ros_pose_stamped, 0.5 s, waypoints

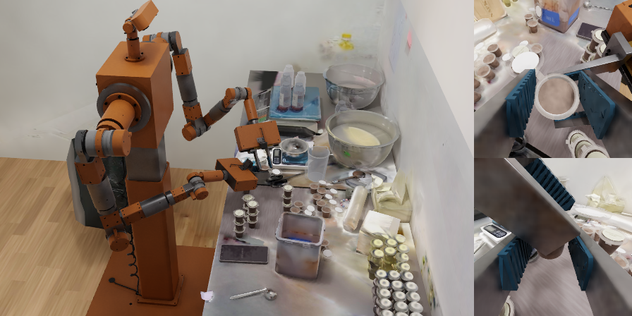R 422 62 140, 80 56 -24, 57 -82 0, 34. L 431 66 165, 31 -66 -68, -90 -43 1, 36. Camera 505 -1558 1309, -9 82 -56, 99 11 0
right_pose: {position: {x: 0.4216, y: 0.0623, z: 0.1396}, orientation: {x: -0.750, y: -0.237, z: -0.589, w: 0.185}}
right_gripper: {position: 0.0338}
left_pose: {position: {x: 0.4306, y: 0.0662, z: 0.1653}, orientation: {x: 0.776, y: -0.489, z: 0.333, w: 0.217}}
left_gripper: {position: 0.0363}

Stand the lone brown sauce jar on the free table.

right_gripper: {position: 0.0238}
left_pose: {position: {x: 0.4305, y: 0.0662, z: 0.1653}, orientation: {x: 0.777, y: -0.488, z: 0.334, w: 0.217}}
left_gripper: {position: 0.0476}
